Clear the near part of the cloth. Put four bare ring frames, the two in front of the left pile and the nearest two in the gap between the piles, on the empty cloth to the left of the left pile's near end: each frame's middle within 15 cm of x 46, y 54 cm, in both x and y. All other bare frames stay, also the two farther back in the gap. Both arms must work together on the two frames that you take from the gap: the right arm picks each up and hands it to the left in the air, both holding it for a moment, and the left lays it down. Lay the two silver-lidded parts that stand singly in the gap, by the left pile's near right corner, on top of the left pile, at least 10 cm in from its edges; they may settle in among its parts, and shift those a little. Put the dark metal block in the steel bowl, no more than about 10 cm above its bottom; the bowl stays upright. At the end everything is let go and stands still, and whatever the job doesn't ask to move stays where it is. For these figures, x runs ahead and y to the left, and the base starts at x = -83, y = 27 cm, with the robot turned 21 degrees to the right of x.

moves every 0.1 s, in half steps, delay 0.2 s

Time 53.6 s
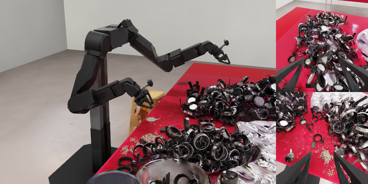C520 R521664635574567492485504401060e414665646 L655634764579562499498501400099e551638789

R542580503511546500500e551536566
R539572513506542500500e553532565
R533562519502536499500e550526562
R526548522498530501500e542520554
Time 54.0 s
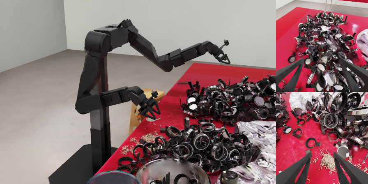C520 R528678631569566469452510413060e422671657 L655634764579562499498501400099e551638789

R519534523498522501500e536514542
R517518517499510498500e523508526
R511510511e513504510
R505504502
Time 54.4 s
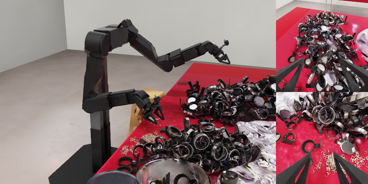C520 R531686633561565455435509425060e429675667 L655634764579562499498501400099e551638789

R505502502
R505502502
R505502502
R505500502
hold
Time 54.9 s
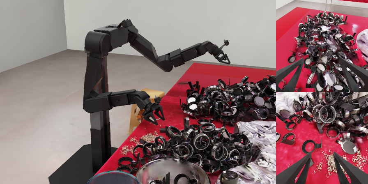C520 R532687634561565454434509425060e430675668 L655634764579562499498501400099e551638789

hold
hold
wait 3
R510512494498502501482
R522522485500502500482
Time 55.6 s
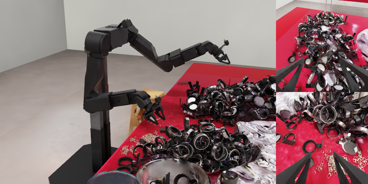C520 R532687634561564454434509425060e431675668 L655634764579562499498501400099e551638789

R528530483501500502482
R524532480501500502492
R522536479503502501496
R520536475
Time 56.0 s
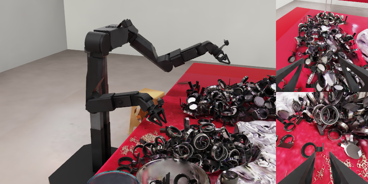C520 R537690632561564453434508425034e434675667 L655634764579562499498501400099e551638789

R517530478
R512526482
R506518487
R501514491
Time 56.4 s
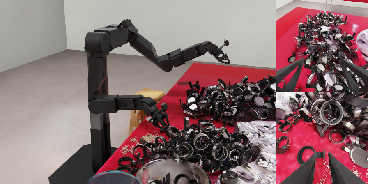C520 R542695629561564453434509426032e438675665 L655634764579562499498501400099e551638789

R500506494500500500468
R498504494501500502468
R498502494502500499483
R497500493
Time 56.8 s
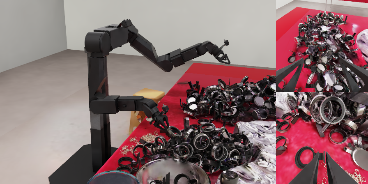C520 R542697628561564453434508426010e439675665 L655634764579562499498501400099e551638789

R495502493
R495502491
R496474495
R497446497
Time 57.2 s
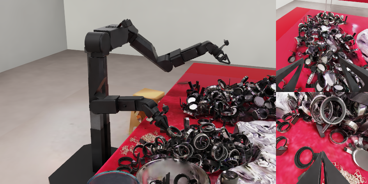C520 R543697628561564454434509426003e439675665 L655634764579562499498501400099e551638789

R510414505497490497497
R524390512495480493497
R536394520493470492497
R538412531493464492497
